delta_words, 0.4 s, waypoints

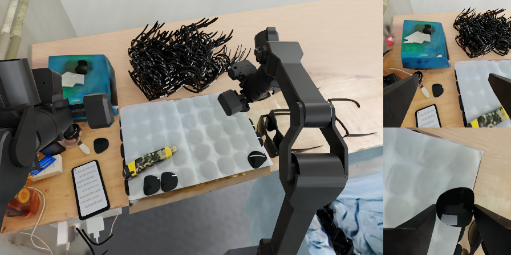R 146 560 441, -19 95 25, 86 4 50, 44. L -249 395 305, -8 63 78, 99 -2 11, 86. Camera 676, -1 84 54, 100 1 0

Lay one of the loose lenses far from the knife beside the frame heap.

R right 19 down 6 away 89 tipaway 5 cw 35 tipleft 12 close 1
